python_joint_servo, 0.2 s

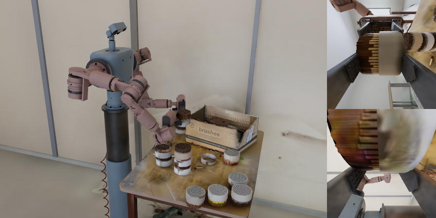R joints -9 82 -54 -59 61 -65 122, 431 -44 279, -1 100 0, -1 0 -100, 59. L joints 67 99 82 73 -77 -76 -6, 457 -9 279, 32 -95 0, 0 0 -100, 59. Camera 941 -1679 953, -32 88 -34, 94 34 0
right.servo_j([-0.159, 1.428, -0.943, -1.023, 1.072, -1.142, 2.127])
right.gripper.move(0.059)
left.servo_j([1.169, 1.729, 1.437, 1.282, -1.349, -1.331, -0.098])
left.gripper.move(0.059)

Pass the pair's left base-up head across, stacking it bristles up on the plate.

right.gripper.move(0.082)
left.servo_j([1.169, 1.729, 1.436, 1.281, -1.350, -1.331, -0.097])
left.gripper.move(0.019)
